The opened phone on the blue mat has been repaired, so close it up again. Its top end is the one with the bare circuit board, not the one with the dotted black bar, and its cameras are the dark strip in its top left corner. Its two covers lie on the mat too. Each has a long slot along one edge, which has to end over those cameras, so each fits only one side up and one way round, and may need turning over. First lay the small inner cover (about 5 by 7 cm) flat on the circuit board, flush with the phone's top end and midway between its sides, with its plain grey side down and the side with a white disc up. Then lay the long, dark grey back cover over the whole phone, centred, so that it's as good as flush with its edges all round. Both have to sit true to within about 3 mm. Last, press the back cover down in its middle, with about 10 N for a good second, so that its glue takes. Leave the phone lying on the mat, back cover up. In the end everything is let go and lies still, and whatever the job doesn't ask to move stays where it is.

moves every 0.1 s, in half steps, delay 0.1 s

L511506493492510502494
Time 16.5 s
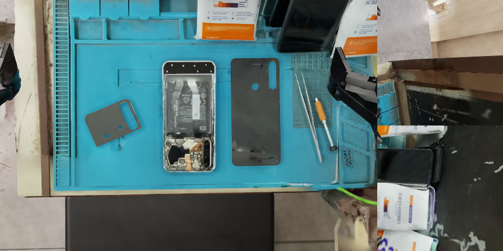C587 R562646279489559580599499514107e578640167 L445643278510556582599502487107e428640168

L521512486486520503494
L533514482477532508483
L543522473470542512486
L539530466460550520480e325414624
L543532458455558526486e335398650
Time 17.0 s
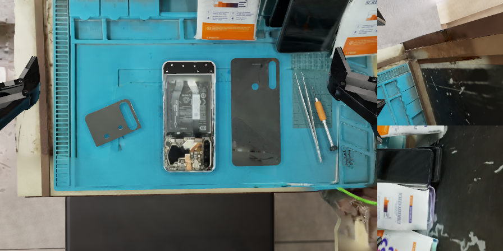C587 R562646279489559580599499514107e578640167 L455647274524568570594501467089e417636178

L546536452450560531482e355380670
L539540451450560537488e389370682
L534544454453556543485e439374684
L534544463459550543491e491398671
L543544465466546544491e534418663
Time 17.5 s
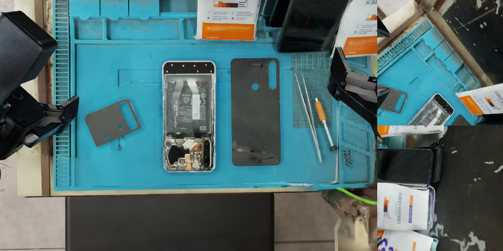C587 R562646279489559580599499514107e578640167 L469657262528593526568500427063e398614214

L547544466470546545494e566426657
L555550464474544544500e591440640
L553554466477540541500e608452619
L540550478488524526500
L526542487499510511500
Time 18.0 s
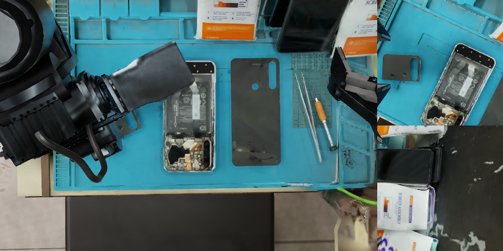C587 R562646279489559580599499514107e578640167 L481669253501600500541500409057e413603242

L512526491
L506510492e503492505
Le498486507
L499496502
hold
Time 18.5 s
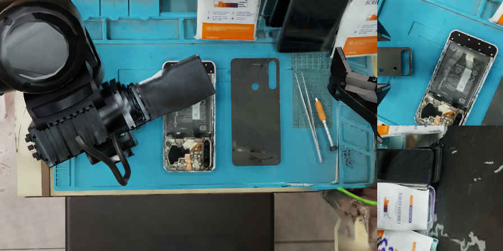C587 R562646279489559580599499514107e578640167 L483672252500600500540500409057e417603245

hold
hold
hold
L500508500
L498516500500502500500
L498522499
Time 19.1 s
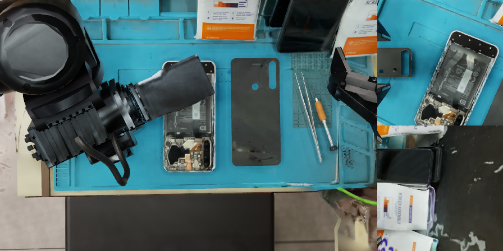C587 R562646279489559580599499514107e578640167 L483673252500600501540501408057e417603245

L500520498e500488506
L501518498e499478511
L497512503
L498510500
L500510498
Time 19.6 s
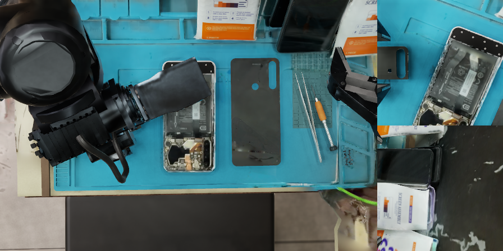C587 R562646279489559580599499514107e578640167 L482677252500600501539500408057e417602245

L500512498e501478512
L500510500e500470515
L495504505
L497504503
L500504498500500500494
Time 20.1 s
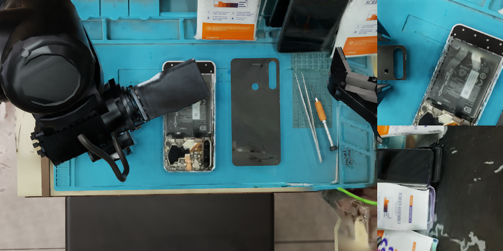C587 R562646279489559580599499514107e578640167 L482680253500600500539500408057e417599246

L500502498500500500494e501488506
L500502498498500500488e501488506
L498500500500500500488
L500500500500500500488
L501502498500500500490
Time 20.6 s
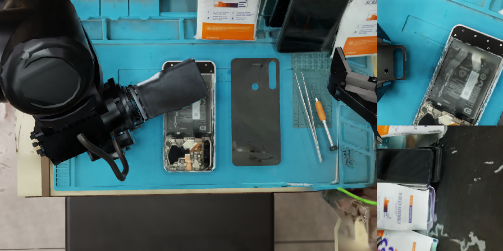C587 R562646279489559580599499514107e578640167 L482680253500600500540500408047e416598247

L501502498498500500494
L500502498498500500494
L500502498500500500494
L501502498500500500504
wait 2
R493498496496492507500 L503476497
R487498491493484514500 L505450497
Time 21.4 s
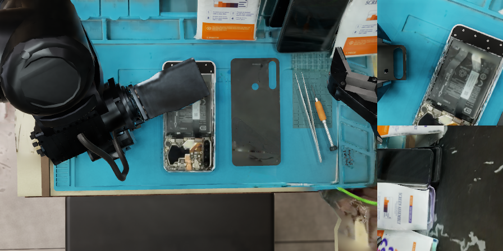C587 R561646278485560578599502517107e579640168 L482678251500600499540499408046e415596246

R485492489491476523493 L517418504502490485500
R479494483489466530493 L526402506501478471500e443452485
R482490486491464529490e573480513 L526416506499470461500e422474460
R482492484492462527494e589468503 L526436504497466453500
R487494483496462524492 L522454499492464452500
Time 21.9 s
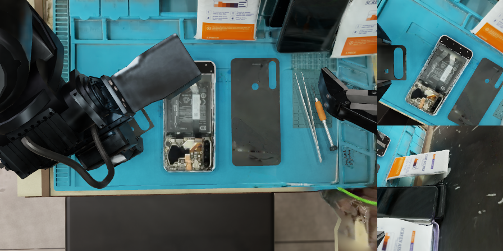C587 R553644274450558565586527543098e588637171 L488660252522598499553487416046e405590242

R478498477498460525494 L522458497488466451500
R470500472500458525492 L522464497484468452500
R466502469502456524495e568454493 L518466498482468453500
R464502470508456523494e555460497 L517470496480470453500
R461504466512456522500 L517472496478472454500
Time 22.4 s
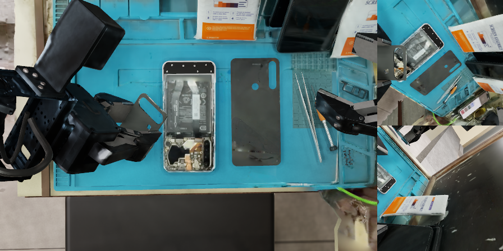C587 R544640268417539540555542572088e605628170 L494650251562578500562451438046e388593224

R456502466518458522495 L517474496474476453500
R452500466522460521500 L516476496472478453500
R448498466526464520500 L514480499470478456500
R444494466532466521500 L516480498468480454500
R436492465536472520500 L516480498468486454500
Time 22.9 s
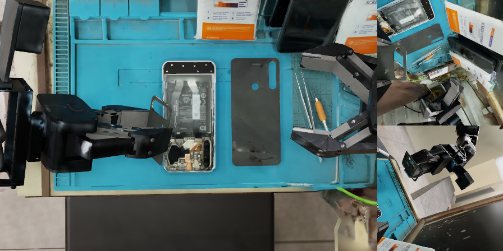C587 R533638259402516511516530594083e608626171 L500642250590545501542416466046e382594212

R427490463540478519500 L516482496466488455500e508536482
R418488461535484518500 L518484498467490457500e513542486
R412490462529490516500 L518484498469494458500
R425492473515496509500 L516486498478498468500
R443494485 L514490499484498479500
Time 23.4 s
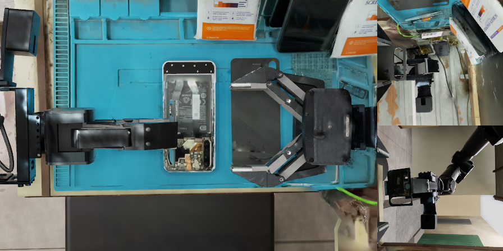C587 R514636251400501499499501600083e599632170 L504637249600507501507400495046e384601208

R472494495 L508492500491500490500
R489496497 L504498499
hold
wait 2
R492500500
R486500501
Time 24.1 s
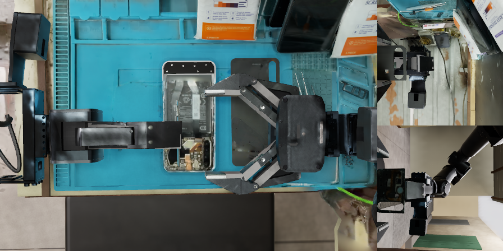C587 R508635249400500499499500600083e596634170 L505636249600500501500400500046e386604209

R482500500
R482500500
R484498500
R488498501
R490500500
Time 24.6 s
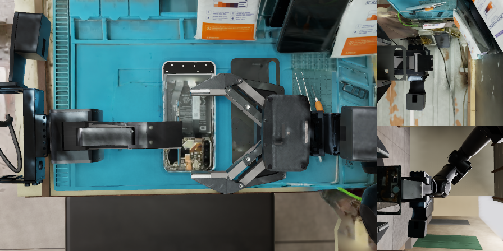C587 R505635249400500499499501600083e594635171 L505635249600500501500400500046e386604209

R488500501
R487500499
R492500500
hold
hold
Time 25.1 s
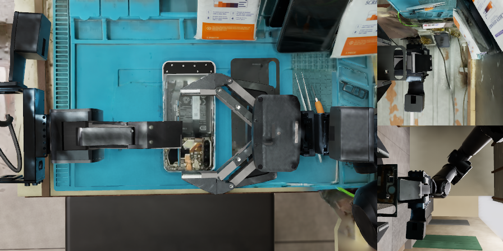C587 R502635249400500499499500600083e593636172 L505635249600500501500400500046e386604209

R500500500500500500494
R500500500500500500494
R500500500500500500488
R500500500500500500488
R500500500500500500488
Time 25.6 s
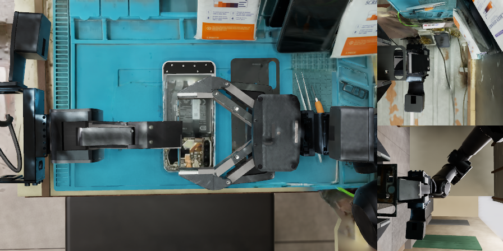C587 R502635249400500499499500600072e593636172 L505635249600500501500400500046e386604209

R500500500500500500488
R500500498500500500489
R500500498500500500490
R500500498500500500494
R500500498500500500494
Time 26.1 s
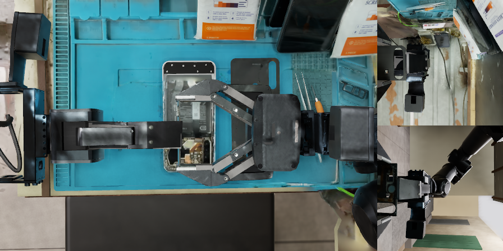C587 R502635250400500499499500600068e593636172 L505635249600500501500400500046e386604209

R500500498500500500494
R500500498500500500504
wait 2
L500500500500500500514
L500500500500500500512
L500500500500500500509
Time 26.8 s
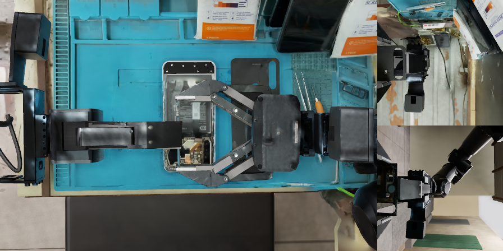C587 R502635249400500499499500600068e593636172 L505635249600500501500400500052e386604209

hold
hold
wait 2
L482500500
L463500501
R510506500492500494500 L433504502
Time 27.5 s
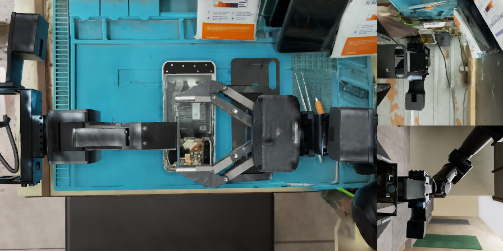C587 R502635249400500499499500600068e594635172 L504635249600499501499400501057e385602208

R520512497486500485500 L414502501
R519518495474504471500 L429504503
R515520494463506460500 L451504502
R510514491463506458500 L477502499
R509510496465510457500 L490502502
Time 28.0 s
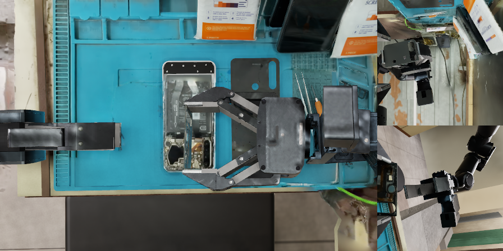C587 R506642247404527499507528596068e598634177 L488635249600500501500400500057e380595204

R508510498467514457500
R504508501469516458500
R498506500469518460500
R496504501472522462500
R516520504467530449500e567430646
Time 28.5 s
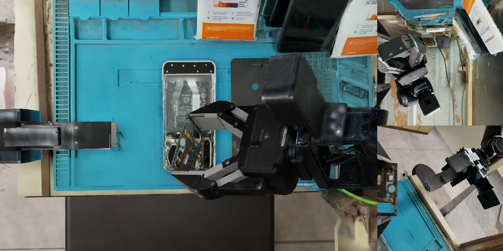C587 R504646245416554499530547583068e596635194 L488635249600500501500400500057e380594204

R527524500457538436500e586402654
R536528497450550424500e578398648
R551538498443560413500e561402639
R565552496437570402500e544412625
R579568495434578393500e524426612
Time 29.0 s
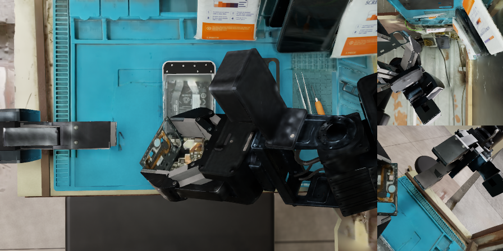C587 R498646245424565503546550573068e601628209 L488635249600500501500400500057e380594204

R585584487435580386500e503446594
R587592476439576387500e500430607
R576592465450570397500e495406627
R560582469467560409500e478386644
R546586476485548430500e461412615
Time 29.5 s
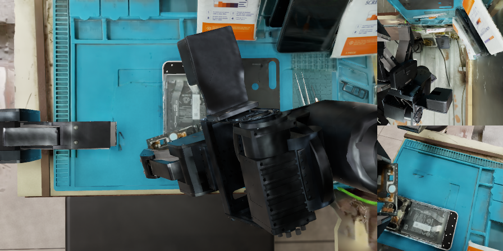C587 R505659242476597499596523518068e601616229 L488635249600500501500400500057e380594204

R533596485497536445500e448448581
R519580493501514473500
R505560497502502491500
R504532501
R501512498e496490509
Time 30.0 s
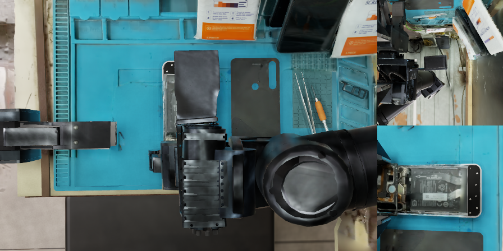C587 R509675240500600500600500502068e595609241 L488635249600500501500400500057e380594204

Re499486511
R501500504
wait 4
R500502502
R501504504
R501510504e494476518
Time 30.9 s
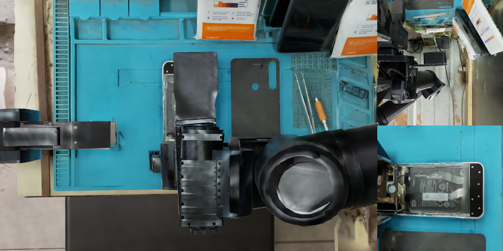C587 R509677241500600500600500501068e594607242 L488635249600500501500400500057e380594204

R499512502e492470525
R502506508
R501504506
R500506502
R502508500e492474518
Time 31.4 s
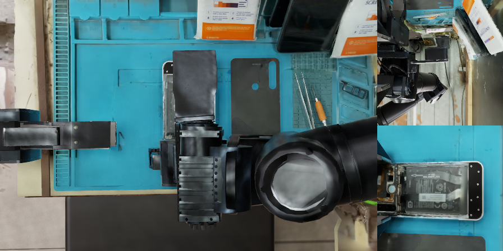C587 R509678241500600500600500501068e593604245 L488635249600500501500400500057e380594204

R502506500e489468523
R503500505
hold
hold
hold
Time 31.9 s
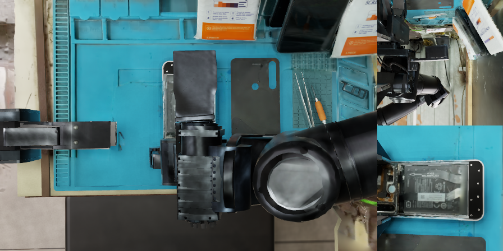C587 R509679241501600500600499502068e592600248 L488635249600500501500400500057e380594204

R500500498500502500514
R500500498500502500512
R500500498498500500509
hold
hold
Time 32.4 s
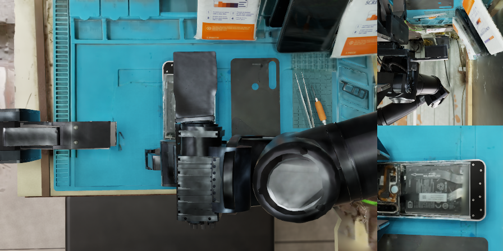C587 R509680241500600499600500501079e592600248 L488635249600500501500400500057e380594204

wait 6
R500502502
hold
R500502502
R500502502e491478515
Re491478515
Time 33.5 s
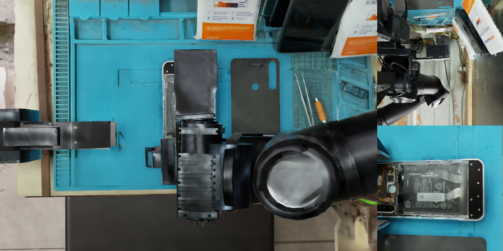C587 R509680241500600498600500500079e591600248 L488635249600500501500400500057e380594204

R501498504
R500500500502500500494
R498500499500500502494
R500500500500500500488
R502500500500500500488
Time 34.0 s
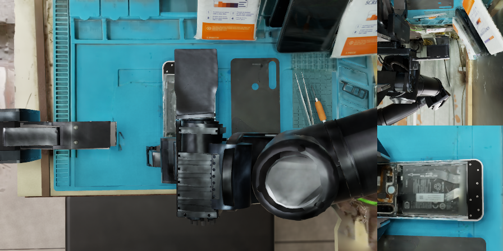C587 R509680242500600500600500501072e591598250 L488635249600500501500400500057e380594204

R500500500500500500488
R500502500500500500489
R500502500500500500494
R500502500500500500494
R500500500500500500494
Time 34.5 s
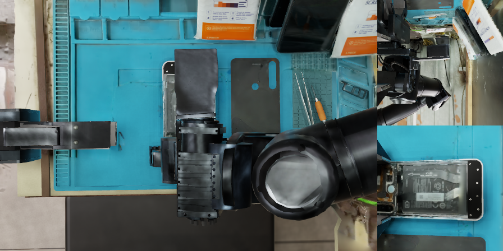C587 R509680242500600500600500501068e591597250 L488635249600500501500400500057e380594204

R500500500500500500504
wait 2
R500498500
R500494500
R500492500
R500488500e493476514
R500490502e493476514
R501494506
hold
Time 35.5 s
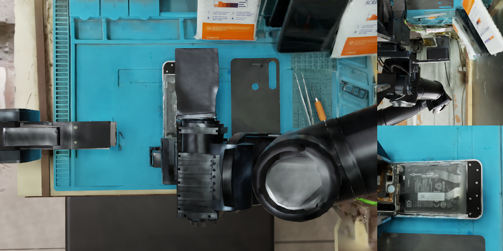C587 R509678242500600500600500500068e590595251 L488635249600500501500400500057e380594204

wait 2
R498500499
R497502497
hold
R501504498e492486508
R500504500e488482511
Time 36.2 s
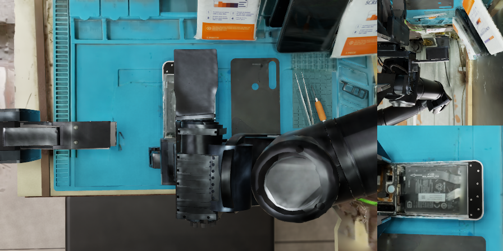C587 R509679241500600499600500500068e589594252 L488635249600500501500400500057e380594204

R500502502
hold
hold
hold
hold
R500500502500500500514
